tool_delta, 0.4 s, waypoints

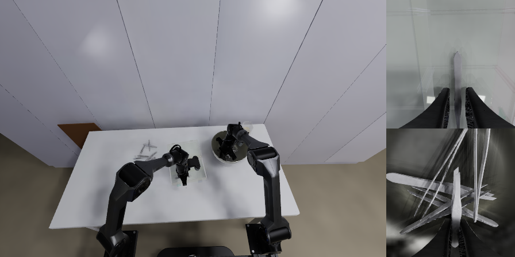R 162 895 507, -17 98 -12, 51 -2 -86, 7. L -66 890 381, -1 100 -1, 18 -1 -98, 14. Camera 913, -1 78 62, 100 1 0

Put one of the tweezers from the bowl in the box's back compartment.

R494499471503504489493 L494491449504501504499
